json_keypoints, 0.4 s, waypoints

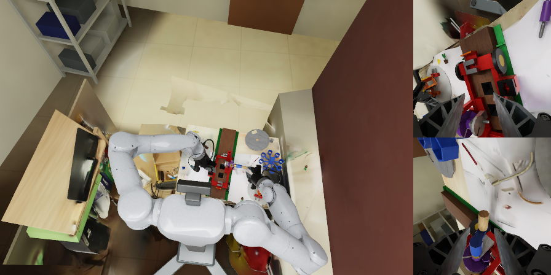R 357 -253 75, 66 43 -61, -70 7 -71, 30. L 315 -56 123, -20 -51 -84, 36 76 -54, 36. Camera -155 -47 1355, 48 3 -88, 10 -99 2
{"right": {"points": [277.5, -304.5, 148.2, 374.6, -254.4, 92.5, 339.2, -250.7, 56.9]}, "left": {"points": [339.3, 4.9, 223.3, 325.1, -34.5, 107.4, 304.8, -77.0, 138.0]}}

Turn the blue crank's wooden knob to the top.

{"right": {"points": [277.7, -304.6, 148.4, 374.9, -254.6, 92.8, 339.3, -250.9, 56.9]}, "left": {"points": [340.6, 49.9, 218.6, 340.9, 39.1, 95.9, 300.7, 4.2, 111.4]}}
